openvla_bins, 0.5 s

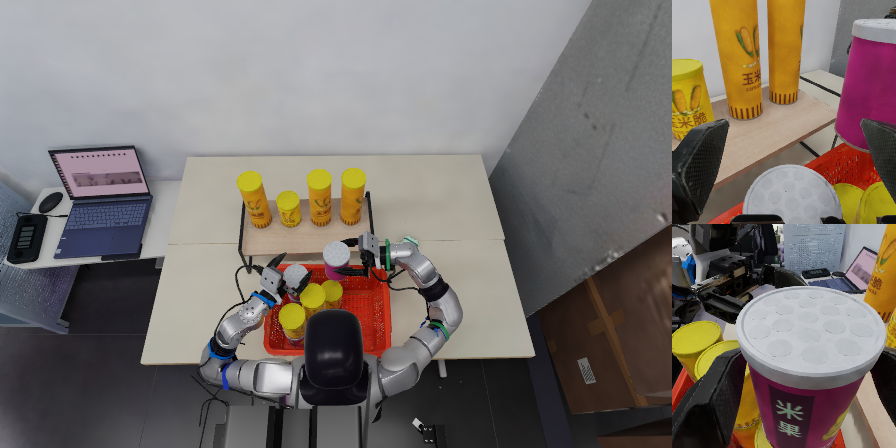R 6 88 968, -97 7 21, 5 -86 52, 67. L -104 107 985, 58 -67 46, 82 50 -29, 81. Camera 1174, 1 -51 -86

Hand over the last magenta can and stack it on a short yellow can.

136 150 148 127 128 127 168 108 102 157 116 103 97 255
